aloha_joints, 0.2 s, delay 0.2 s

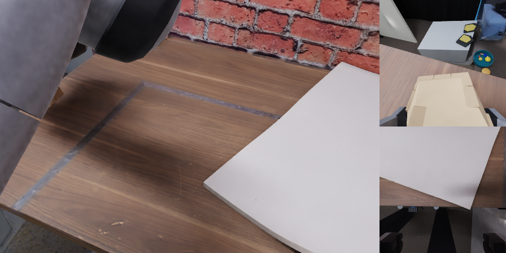R joints 0 -37 1 -159 -1 120 46, 326 -248 301, -2 -3 -100, 1 -100 3, 78. L joints -7 55 43 -96 -14 138 -29, 556 637 73, -21 37 -90, 95 31 -9, 60. Camera 73 54 546, 69 30 -66, 40 -92 0
[-0.114, 0.968, 0.750, -1.674, -0.239, 2.415, -0.511, 0.76, 0.006, -0.654, 0.016, -2.778, -0.020, 2.100, 0.802, 0.99]

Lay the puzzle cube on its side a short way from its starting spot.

[-0.247, 1.182, 0.905, -1.612, -0.143, 2.414, -0.779, 0.71, 0.006, -0.654, 0.016, -2.778, -0.020, 2.100, 0.802, 0.99]
